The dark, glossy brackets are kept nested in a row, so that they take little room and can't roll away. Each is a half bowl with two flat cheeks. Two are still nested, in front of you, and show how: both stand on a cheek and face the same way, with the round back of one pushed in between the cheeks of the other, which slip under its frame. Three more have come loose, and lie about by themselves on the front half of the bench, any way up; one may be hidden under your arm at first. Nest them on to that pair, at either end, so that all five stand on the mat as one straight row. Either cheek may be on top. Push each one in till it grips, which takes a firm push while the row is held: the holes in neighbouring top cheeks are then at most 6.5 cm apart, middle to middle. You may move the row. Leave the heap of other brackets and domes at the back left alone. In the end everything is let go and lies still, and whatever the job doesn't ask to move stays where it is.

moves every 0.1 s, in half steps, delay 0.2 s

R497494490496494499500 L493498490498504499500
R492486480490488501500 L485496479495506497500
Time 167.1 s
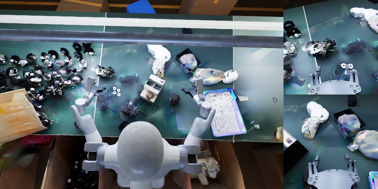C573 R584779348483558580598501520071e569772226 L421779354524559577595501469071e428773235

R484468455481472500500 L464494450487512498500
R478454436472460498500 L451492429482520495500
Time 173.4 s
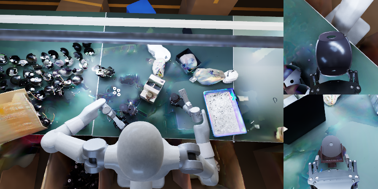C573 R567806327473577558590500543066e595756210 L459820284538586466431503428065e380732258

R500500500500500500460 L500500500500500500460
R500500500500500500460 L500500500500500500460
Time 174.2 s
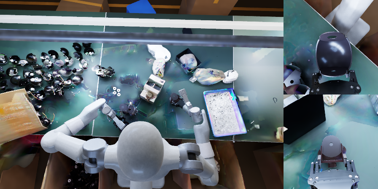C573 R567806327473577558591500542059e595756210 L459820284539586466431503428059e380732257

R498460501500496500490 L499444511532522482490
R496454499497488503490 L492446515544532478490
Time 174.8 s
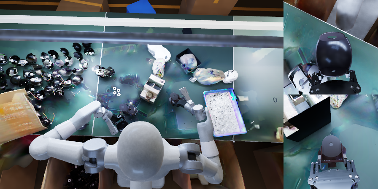C573 R565797326466579551586504550059e601752213 L458807289548586485419537455059e373719250

R460482471491468505490e547450525 L480480536546544486490
R445494458490464507490 L480482536542544487490
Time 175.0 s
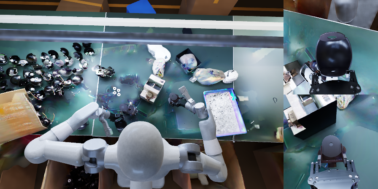C573 R562794324461580546582507557059e605748216 L457804292553585494416550478059e372715247

R434496455492460509490 L478486536541542490490
R429502453494462508490 L477488534539542490490
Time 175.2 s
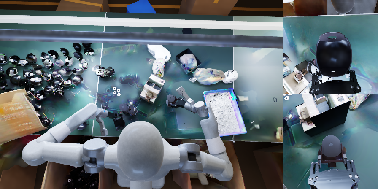C573 R556793319452580536572513569059e610743219 L455801297558582499418557507059e371712245

R428504457499464509490 L479488534537542491490
R423504459502466508490 L476488537539542490490
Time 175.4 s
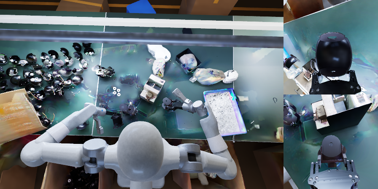C573 R550793315446579529564516576059e612741221 L453800300560580502422558523059e371712245

R421504461504470507490 L477486542540544488490
R418504465509472508490 L473488542542548487490
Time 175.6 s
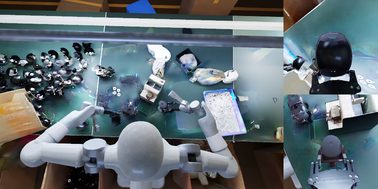C573 R543794311441578521553518583059e613740223 L451799303563577502430556543059e371711244

R416508465511476509490 L476490543542550487490
R417510469514480506490 L471492542541552485490
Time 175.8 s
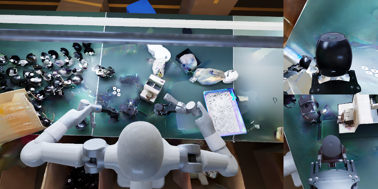C573 R535795307437576517544517588059e612741224 L449798307567574503442551563059e371712245

R419512475516482505490 L472490544542554481490
R430512484514486504490 L470496545540552479490
